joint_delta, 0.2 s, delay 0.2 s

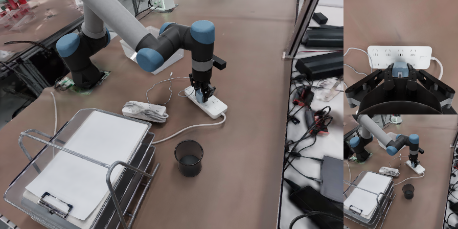R joints -190 -57 93 -125 -90 -69, 660 15 57, -1 0 -100, 86 -52 -1, 40. Camera 838 -541 624, -34 56 -76, 91 41 -11

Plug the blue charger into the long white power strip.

R500504502494500500460
